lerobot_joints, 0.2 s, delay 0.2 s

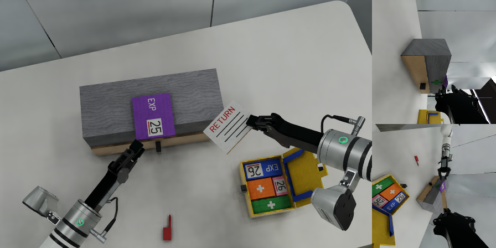R joints 24 55 -149 -116 -37 11 7, 379 -136 214, 61 59 -52, 29 45 85, 3. L joints -22 -107 158 29 145 -70 73, 400 84 130, 67 -74 0, 0 0 100, 26. Camera 164 37 900, 33 -7 -94, -22 -98 0
{"right_j1.pos": 23.5, "right_j2.pos": 54.8, "right_j3.pos": -149.0, "right_j4.pos": -115.8, "right_j5.pos": -37.3, "right_j6.pos": 11.3, "right_j7.pos": 7.4, "right_grip.pos": 4, "left_j1.pos": -21.8, "left_j2.pos": -107.1, "left_j3.pos": 157.8, "left_j4.pos": 28.8, "left_j5.pos": 144.5, "left_j6.pos": -70.0, "left_j7.pos": 73.3, "left_grip.pos": 41}

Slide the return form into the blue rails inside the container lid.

{"right_j1.pos": 31.4, "right_j2.pos": 44.6, "right_j3.pos": -149.9, "right_j4.pos": -110.4, "right_j5.pos": -33.7, "right_j6.pos": -6.5, "right_j7.pos": 11.0, "right_grip.pos": 0, "left_j1.pos": -21.8, "left_j2.pos": -107.1, "left_j3.pos": 157.8, "left_j4.pos": 28.8, "left_j5.pos": 144.5, "left_j6.pos": -70.0, "left_j7.pos": 73.3, "left_grip.pos": 42}
